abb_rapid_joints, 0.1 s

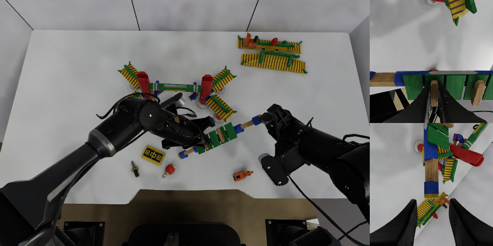R joints 24 64 -62 -2 55 -107, 272 -188 244, 54 24 -80, 56 61 56, 34. L joints -40 102 -81 -36 57 -38, 255 -46 153, -8 -61 -79, 26 -78 57, 8. Camera 121 4 750, 29 0 -96, 0 -100 0
T_ROB_R: MoveAbsJ [24.4,64.5,-62.4,-2.0,54.8,-107.4], vmax, fine, tool0;
T_ROB_R: g_MoveTo 34.3;
T_ROB_L: MoveAbsJ [-40.0,102.1,-81.4,-35.9,56.5,-37.6], vmax, fine, tool0;
T_ROB_L: g_MoveTo 8.0;

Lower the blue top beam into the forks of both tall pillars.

T_ROB_R: MoveAbsJ [23.8,66.4,-59.8,-1.5,50.0,-108.3], vmax, fine, tool0;
T_ROB_R: g_MoveTo 33.8;
T_ROB_L: g_MoveTo 0.0;
